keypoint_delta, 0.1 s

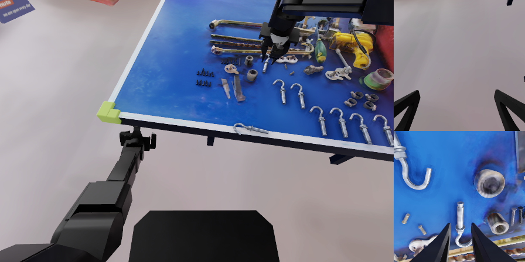R 226 369 474, -1 100 0, -94 -1 33, 27. L -257 696 386, -11 55 83, 98 18 1, 99. Base. Camera 407, 0 87 50, 100 0 0

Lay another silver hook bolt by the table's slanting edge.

R500518499505500496497500499 L500500500500500500500500500 B500500500
